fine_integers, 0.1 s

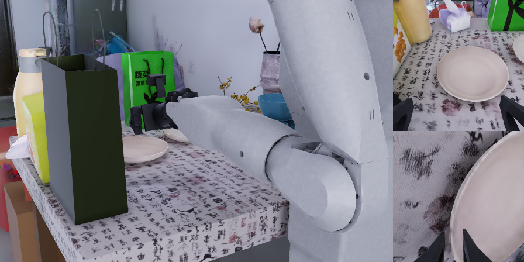R 206 -223 34, 42 24 -88, 76 43 48, 18. L 445 254 154, 93 2 -36, 2 -100 -2, 89. Camera -577 720 461, 82 -49 -29, -51 -86 0
20612,-22267,3421,14175,24395,6245,1800,44484,25426,15426,-25757,-73,-17604,8927

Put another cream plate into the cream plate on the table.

20374,-22241,3322,14226,24443,6186,2016,44501,25647,15327,-25756,-70,-17604,8905
